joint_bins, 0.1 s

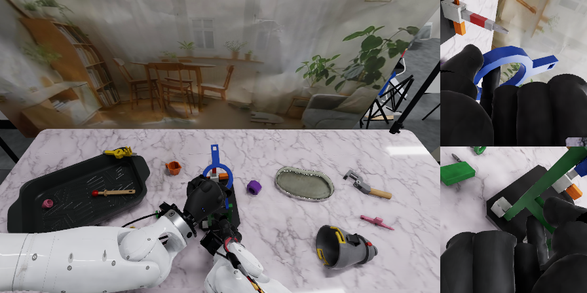R joints -89 -77 41 -98 72 -4 -69, 415 -12 58, 97 23 5, -5 0 100, 12, tips -11 -137 183, 2 -158 189, -24 -135 99, -2 -129 88, 10 -129 84. L joints 35 -50 17 -102 105 40 -18, 455 16 145, 65 -6 -76, 56 -64 53, 10, tips -6 147 193, 3 156 181, -23 135 90, -9 132 79, 7 126 76. Camera 96 -11 705, 68 0 -73, 0 -100 1

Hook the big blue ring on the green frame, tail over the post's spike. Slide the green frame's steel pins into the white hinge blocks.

128 128 128 128 128 128 128 0 128 128 128 128 128 128 128 128 128 128 128 128 128 128 128 126 130 125 127 110 120 138 0 128 128 128 128 128 128 128 128 128 128 128 128 128 128 128
